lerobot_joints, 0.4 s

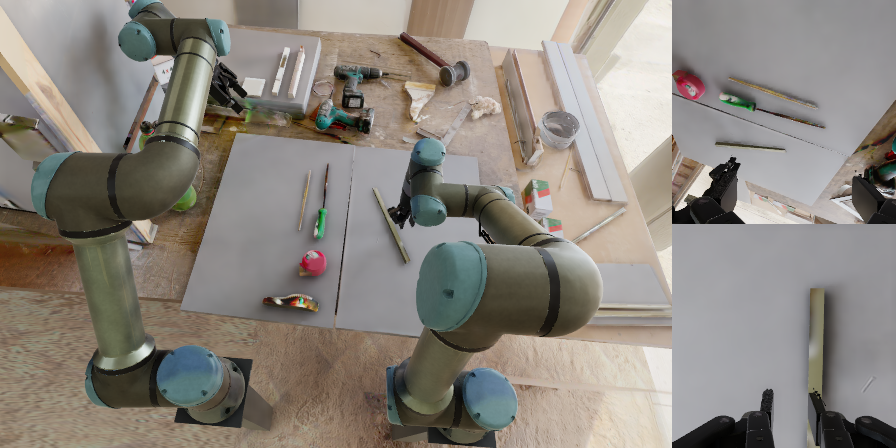R joints 90 -79 117 -128 -91 -21, 485 -172 154, -1 0 -100, -37 93 0, 30. L joints 94 -53 49 -71 -131 88, 690 309 382, -16 -67 -73, 95 10 -30, 88. Camera -127 18 1151, 51 1 -86, 7 -100 2
{"right_j1.pos": 90.2, "right_j2.pos": -79.1, "right_j3.pos": 117.0, "right_j4.pos": -127.8, "right_j5.pos": -90.7, "right_j6.pos": -20.7, "right_grip.pos": 34, "left_j1.pos": 94.0, "left_j2.pos": -52.7, "left_j3.pos": 49.4, "left_j4.pos": -71.1, "left_j5.pos": -131.0, "left_j6.pos": 88.1, "left_grip.pos": 100}

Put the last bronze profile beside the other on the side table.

{"right_j1.pos": 94.0, "right_j2.pos": -75.4, "right_j3.pos": 114.4, "right_j4.pos": -128.8, "right_j5.pos": -90.6, "right_j6.pos": -16.6, "right_grip.pos": 35, "left_j1.pos": 94.0, "left_j2.pos": -52.7, "left_j3.pos": 49.4, "left_j4.pos": -71.1, "left_j5.pos": -131.0, "left_j6.pos": 88.1, "left_grip.pos": 100}
